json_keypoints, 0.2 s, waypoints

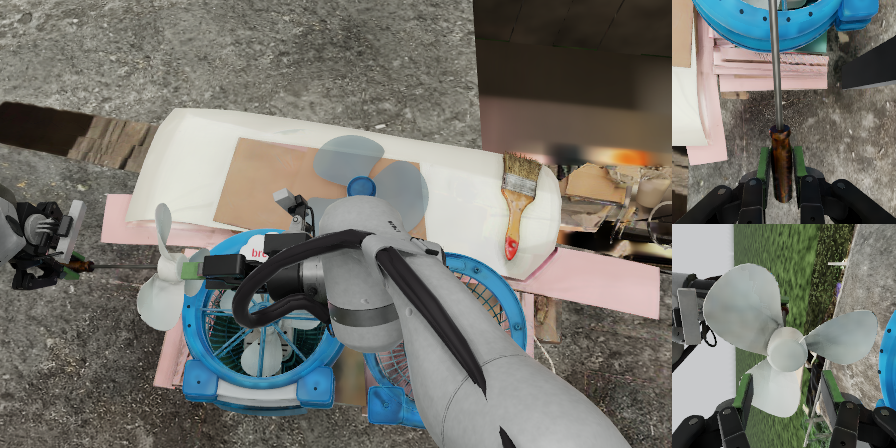R 371 220 342, -3 95 -30, 14 -29 -95, 59. L 383 431 284, 0 -30 -95, -100 0 0, 19. Camera 78 -7 1261, 39 5 -92, 12 -99 0
{"right": {"points": [374.0, 105.9, 378.0, 365.1, 231.9, 379.5, 376.3, 208.9, 304.8]}, "left": {"points": [382.6, 467.6, 397.9, 363.4, 430.9, 283.6, 402.4, 431.1, 283.6]}}

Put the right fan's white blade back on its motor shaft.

{"right": {"points": [366.3, 119.2, 374.5, 363.0, 245.5, 375.9, 366.6, 221.8, 300.8]}, "left": {"points": [382.6, 467.6, 397.9, 372.8, 431.0, 283.6, 393.1, 431.0, 283.6]}}
